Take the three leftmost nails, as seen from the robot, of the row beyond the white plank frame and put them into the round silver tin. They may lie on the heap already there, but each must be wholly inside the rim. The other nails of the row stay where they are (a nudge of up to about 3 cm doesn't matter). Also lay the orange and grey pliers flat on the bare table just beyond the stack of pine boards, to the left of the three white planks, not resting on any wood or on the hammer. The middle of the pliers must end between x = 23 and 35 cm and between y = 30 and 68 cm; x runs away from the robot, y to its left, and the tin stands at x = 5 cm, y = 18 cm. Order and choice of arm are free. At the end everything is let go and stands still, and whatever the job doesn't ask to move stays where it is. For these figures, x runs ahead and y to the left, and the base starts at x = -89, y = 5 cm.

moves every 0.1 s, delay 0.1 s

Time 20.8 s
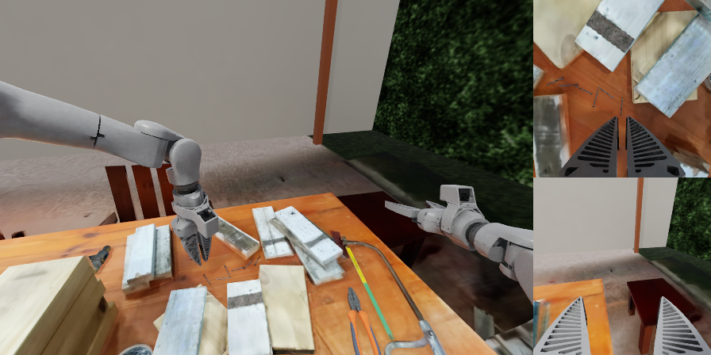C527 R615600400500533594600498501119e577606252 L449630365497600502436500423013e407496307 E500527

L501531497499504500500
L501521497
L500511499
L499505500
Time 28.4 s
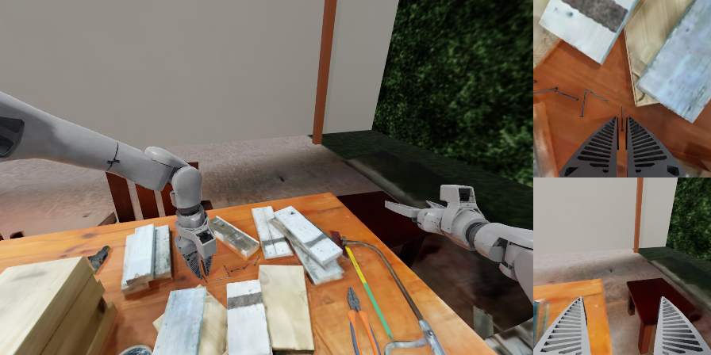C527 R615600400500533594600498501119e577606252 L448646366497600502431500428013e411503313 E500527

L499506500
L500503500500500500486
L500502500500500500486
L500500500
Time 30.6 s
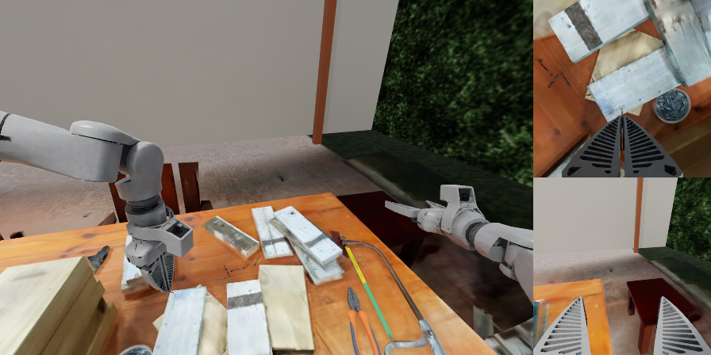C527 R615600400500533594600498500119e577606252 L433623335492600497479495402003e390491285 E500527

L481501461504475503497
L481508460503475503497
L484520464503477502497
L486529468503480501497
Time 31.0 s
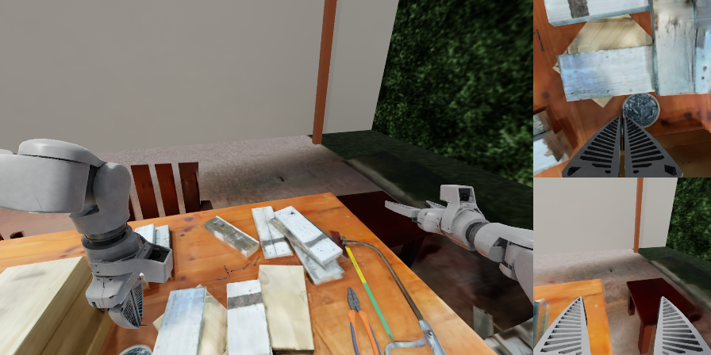C527 R615600400500533594600498500119e577606252 L424627317488599496515498401003e383497274 E500527

L492532478502486501497e492524494
L495533489502492500497e497518502
L495527492500497500497
L499519493
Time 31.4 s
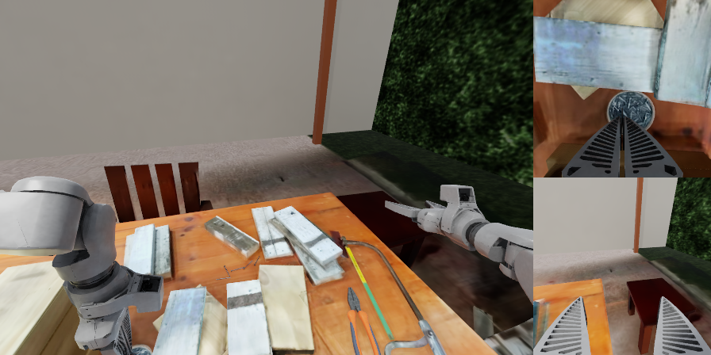C527 R615600400500533594600498500119e577606252 L420639310488599497531501405003e380506271 E500527

L501509498
L501504498e502499505
Le502497504
hold
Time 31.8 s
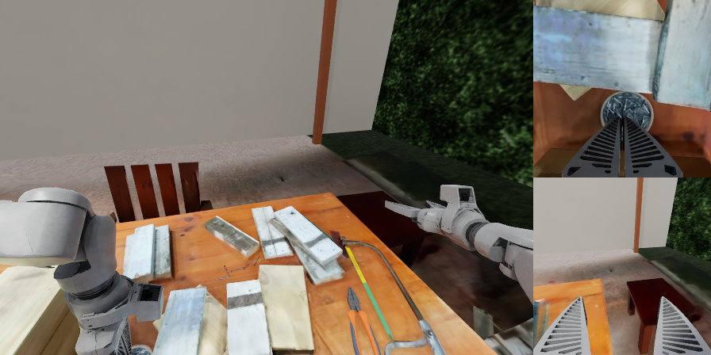C527 R615600400500533594600498500119e577606252 L420642308488599496532500405003e380508272 E500527

hold
hold
L500500501500500500514
L500500501500500500512
L500501499500500500509
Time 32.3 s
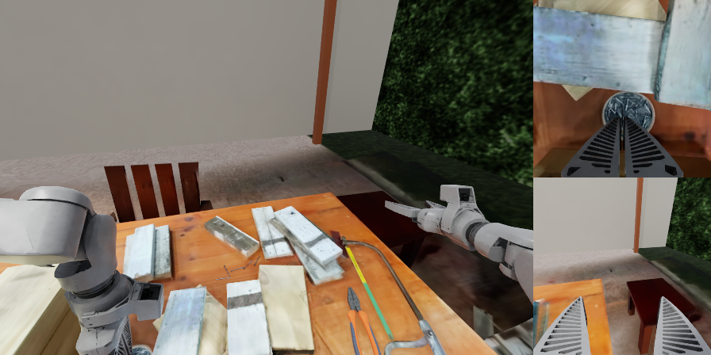C527 R615600400500533594600498500119e577606252 L420642309488599496532500405009e380508273 E500527

hold
hold
hold
L501491500
L501482500
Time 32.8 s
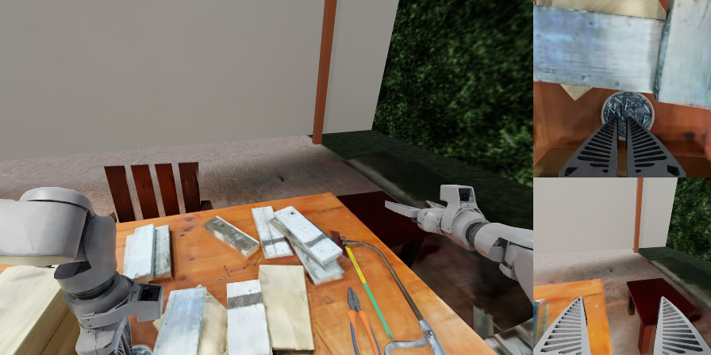C527 R615600400500533594600498500119e577606252 L420642308488599496532500405013e380507272 E500527

L503466507
L504456511e510461497
L514458529501500500500e515464516
L522466545502501500500
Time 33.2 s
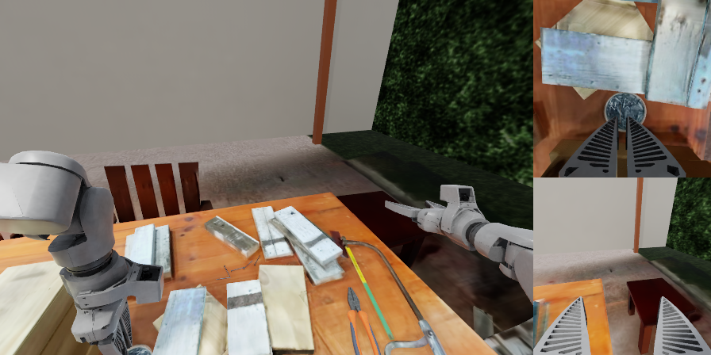C527 R615600400500533594600498501119e577606252 L424628312489599497532500405013e383498273 E500527

L531486539498501499500
L532497539497501499500
L535504544497501499500e544482552
L537506550498501498500e548485549
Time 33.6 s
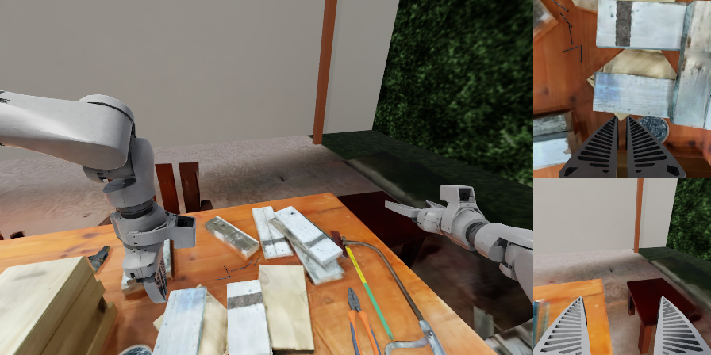C527 R615600400500533594600498500119e577606252 L438619332492600498531501405013e393490288 E500527

L538509556500502498500
L539515553500502498500
L535528544
L532537538499502499500
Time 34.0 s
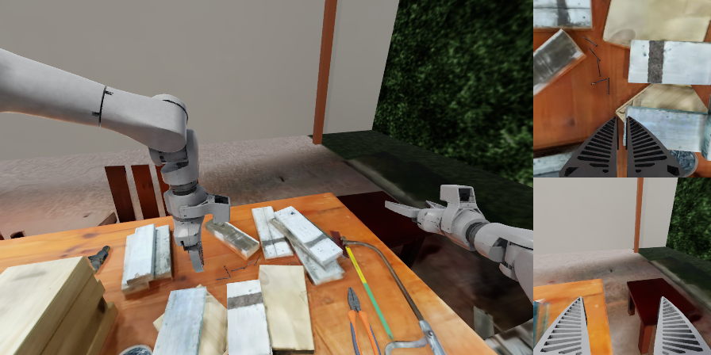C527 R615600400500533594600498500119e577606252 L453623356496600500530501404013e411489305 E500527

L521541523
L512540512
L505530504
L502520501
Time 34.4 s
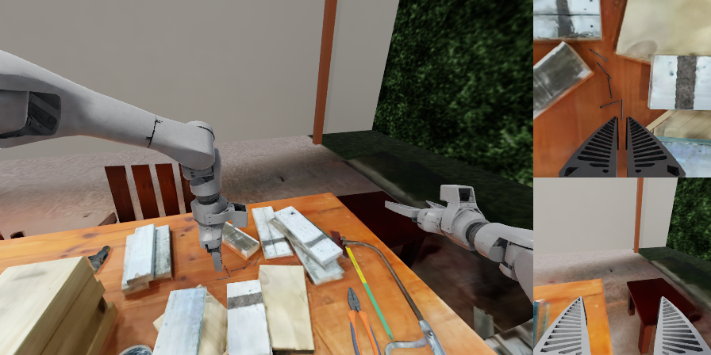C527 R615600400500533594600498500119e577606252 L461637365497600499528500404013e421497316 E500527

L500510501
L499504501
hold
hold
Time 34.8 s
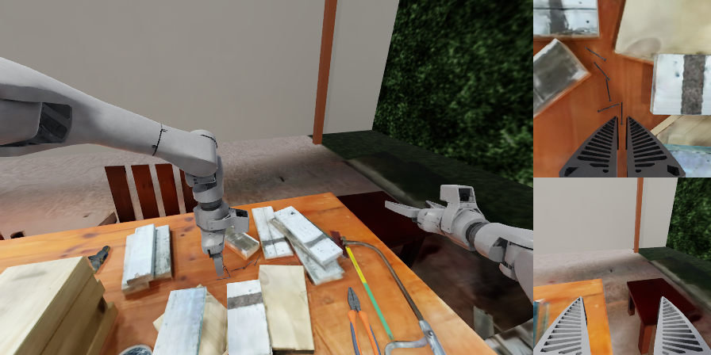C527 R615600400500533594600498500119e577606252 L461640365497600498528499404013e422501317 E500527

hold
L499509501
L498517500500502499500
L499518499
L499515498
L499510499
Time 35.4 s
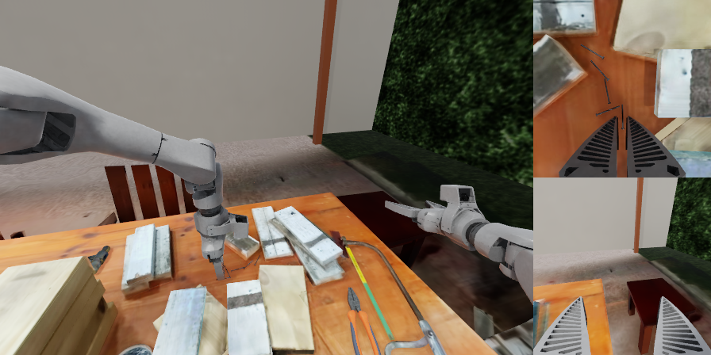C527 R615600400500533594600498500119e577606252 L461646365498600499526499404013e422503318 E500527

L499506500
L499503500500500501486
L499502500500500501486
hold
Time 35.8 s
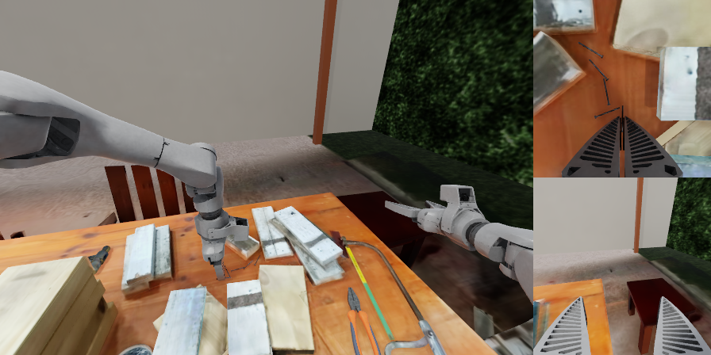C527 R615600400500533594600498500119e577606252 L461647365497600499526499404003e422505319 E500527

hold
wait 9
L499492499
L499483499
L495464493
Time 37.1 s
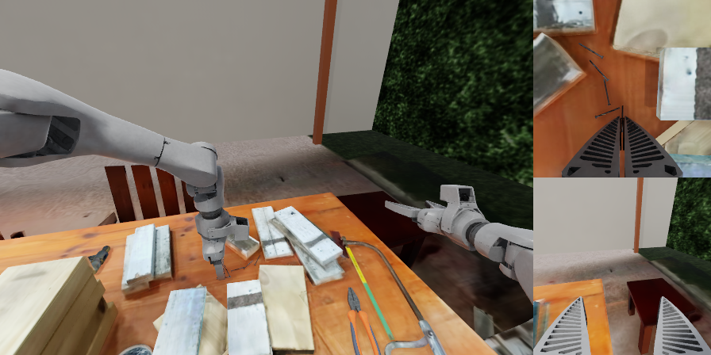C527 R615600400500533594600498500119e577606252 L461646365497600499526500403003e422503318 E500527

L491449488
L479450474500498501497
L469457461500497502497
L462470450500497503497
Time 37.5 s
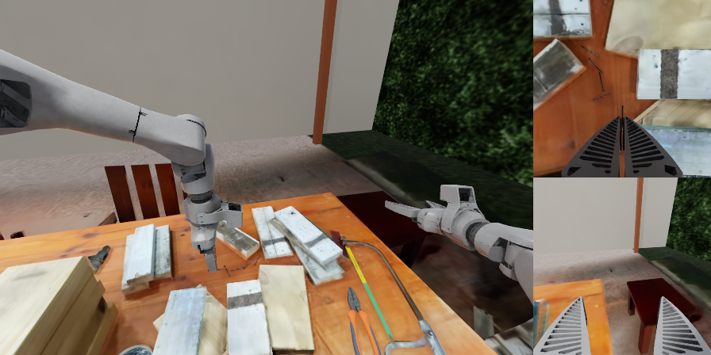C527 R615600400500533594600498500119e577606252 L456630357497600498527499404003e414493310 E500527

L460477446500498503497
L459486442500498503497
L459491445501498503497
L460500444500498502497
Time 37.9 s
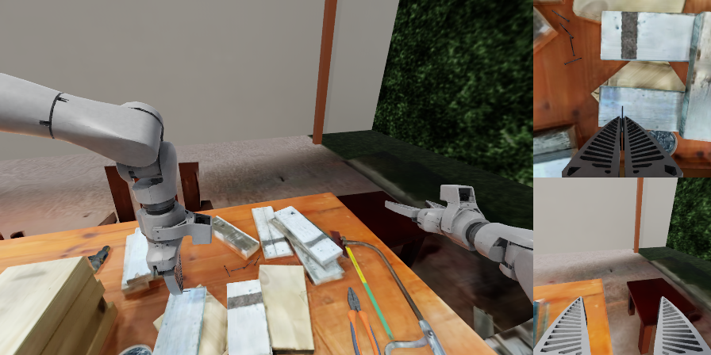C527 R615600400500533594600498500119e577606252 L440623333492600496529499404003e398488293 E500527

L462505445501498502497
L469517451501498501497e473513455
L475525460502498501497e483512467
L485528484504499500497
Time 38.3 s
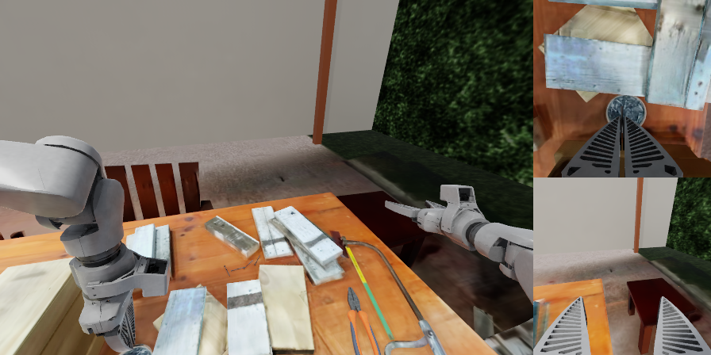C527 R615600400500533594600498500119e577606252 L423631309488599493532498405003e385495276 E500527

L493530493
L494527490
L496520490e500509507
L497510495e502501506
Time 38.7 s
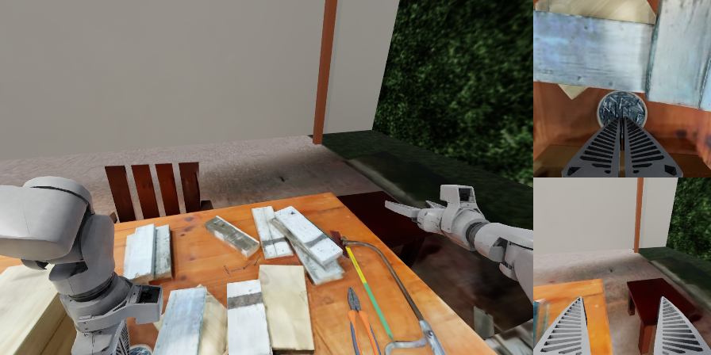C527 R615600400500533594600498500119e577606252 L421641306487599497532501405003e382502274 E500527

L498504496
L499501497
L499501498
L499501498
hold
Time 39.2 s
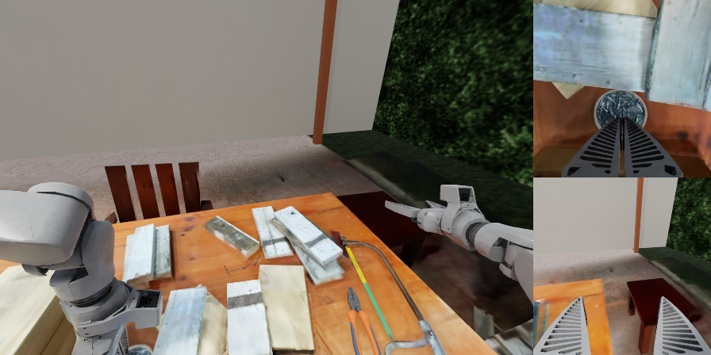C527 R615600400500533594600498500119e577606252 L420643306487599496532501405003e382503275 E500527

L499500498e501497502
L498499499e502496502
L498499499e502496502
Le502496502
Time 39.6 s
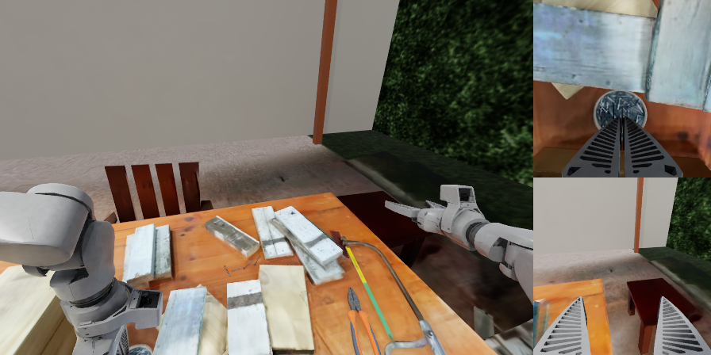C527 R615600400500533594600498500119e577606252 L420643305487599496532500405003e382503275 E500527

Le502496502
Le502496502
L500500500500500500514
L500500500500500500511
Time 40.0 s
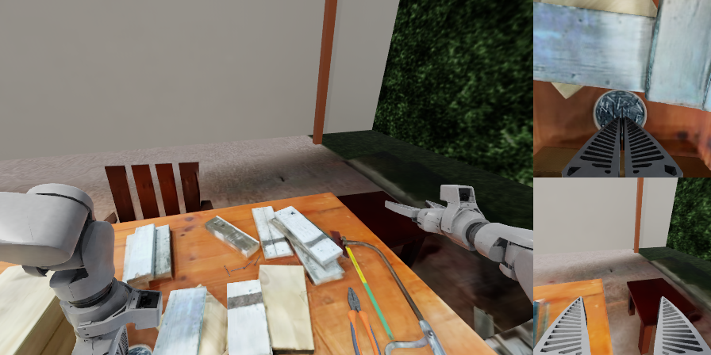C527 R615600400500533594600498500119e577606252 L420643305487599496532500405004e381503275 E500527

L500500500500500500509
hold
hold
hold
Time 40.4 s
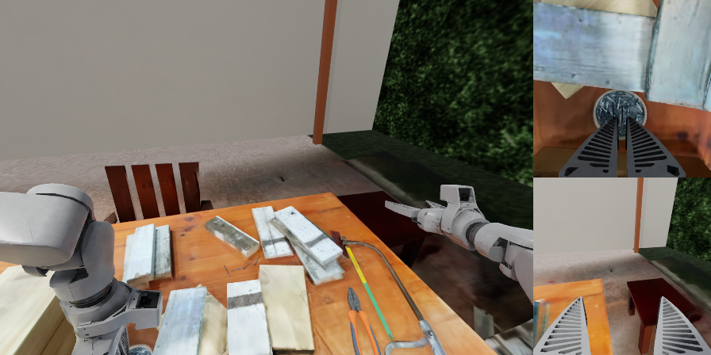C527 R615600400500533594600498500119e577606252 L420643305487599496532500405013e382503275 E500527

L500491500
L500482500
L503468508500503499500
L506458514501506499500e514455496
L515460530501513498500e524447506
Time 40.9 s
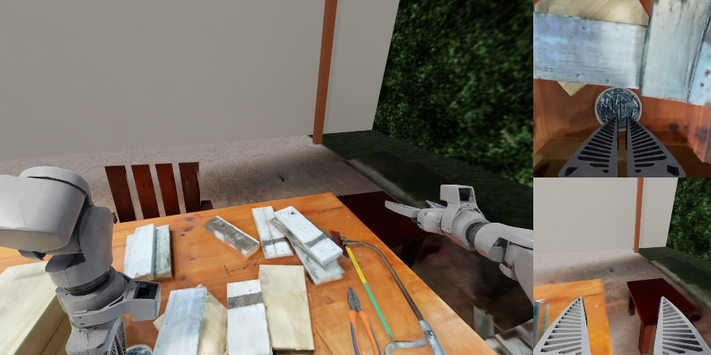C527 R615600400500533594600498500119e577606252 L421634305486599494531498405013e383497274 E500527

L521467543501520497500
L524479548500523498500
L526487546499524498500
L527495543497525498500
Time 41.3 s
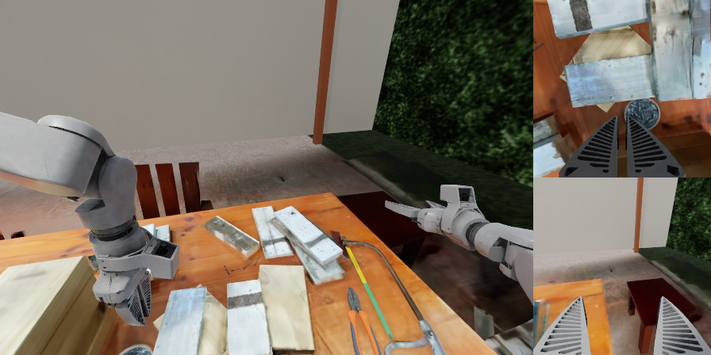C527 R615600400500533594600498500119e577606252 L430622322489599498504499400013e394481280 E500527

L528496545498525498500e522500531
L528500544498525498500e519507531
L528504542497524498500
L528507543498525498500
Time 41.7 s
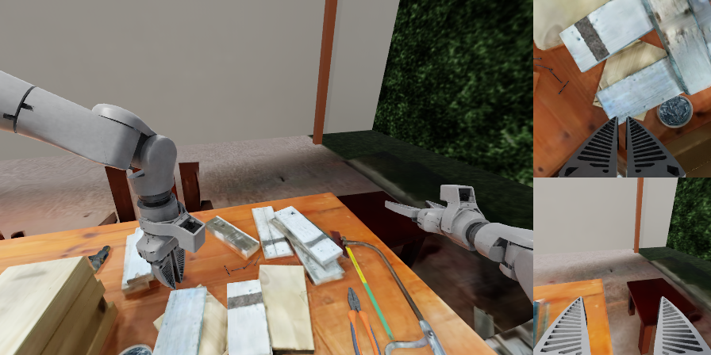C527 R615600400500533594600498500119e577606252 L442620342491600501469498405013e403480292 E500527

L529509544499525498500
L529513543498525498500
L529517543498525498500
L526526538498523498500
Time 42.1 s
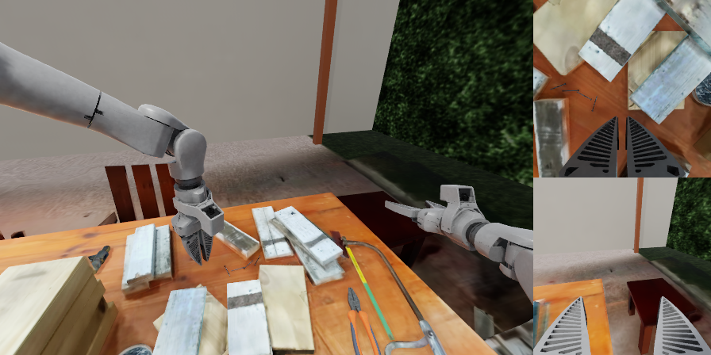C527 R615600400500533594600498500119e577606252 L453622362495600503438499421013e414485305 E500527

L524533534499521498500
L519537523499515499500
L515538514499510499500
L509528506499505499500
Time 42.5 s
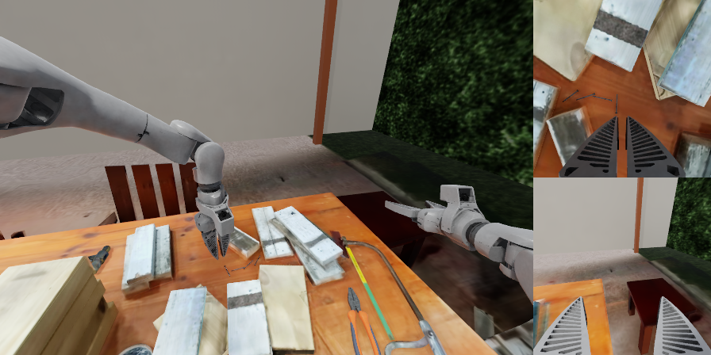C527 R615600400500533594600498500119e577606252 L461634375496600503421499438013e425496316 E500527

L506519500
L505508500
L504502500
L503500501
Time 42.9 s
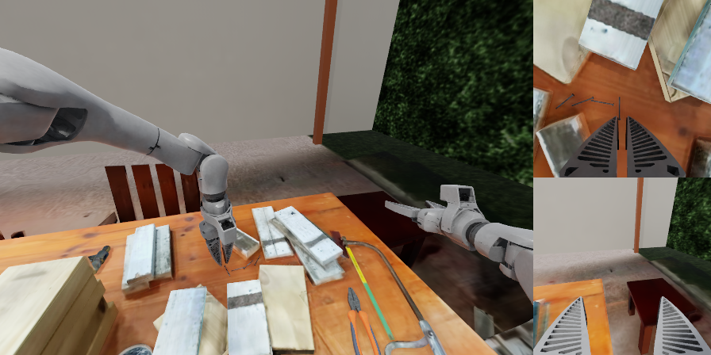C527 R615600400500533594600498500119e577606252 L462641375497600502420499441013e428501319 E500527

L503500501
L503499501
L504499501
L503499501
L502499501
hold
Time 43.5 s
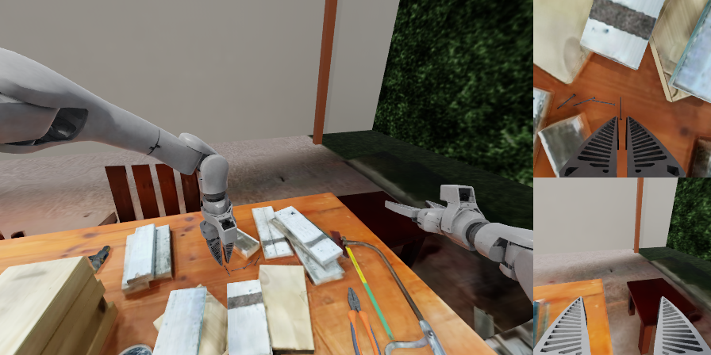C527 R615600400500533594600498500119e577606252 L463641376497600503419499441013e428501320 E500527

hold
L502508501
L503516502
L501518500
L500515499
